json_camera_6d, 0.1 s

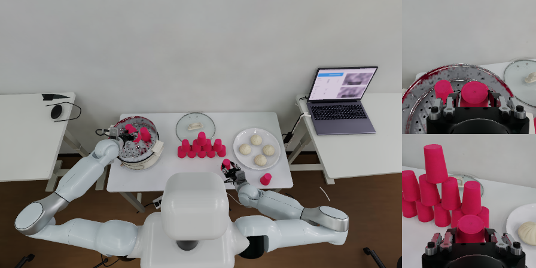R 149 172 1345, -26 -39 88, 95 -28 16, 47. L -383 -15 1293, 13 -29 95, 99 12 -9, 47. Camera 1414, -1 -51 -86
{"right": {"position": [0.149, 0.172, 1.345], "rotation": [-0.186, -0.874, -0.448, 0.946, -0.282, 0.158], "gripper": 0.047}, "left": {"position": [-0.383, -0.015, 1.293], "rotation": [0.083, -0.950, -0.302, 0.989, 0.117, -0.095], "gripper": 0.047}}

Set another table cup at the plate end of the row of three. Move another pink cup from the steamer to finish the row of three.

{"right": {"position": [0.126, 0.106, 1.314], "rotation": [-0.160, -0.869, -0.468, 0.954, -0.258, 0.151], "gripper": 0.037}, "left": {"position": [-0.311, -0.021, 1.288], "rotation": [0.155, -0.937, -0.314, 0.968, 0.208, -0.141], "gripper": 0.036}}
